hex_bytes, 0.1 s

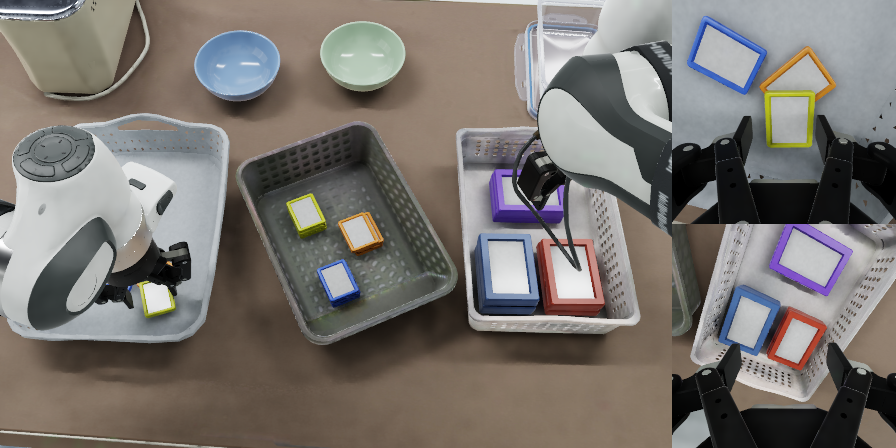R 269 688 423, 1 100 0, 91 0 40, 77. L -254 828 350, 0 100 3, 96 0 29, 56. Camera 858, -1 88 48, 100 1 0

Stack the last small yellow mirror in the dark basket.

8008008008008008001F58007F98048008008005A8
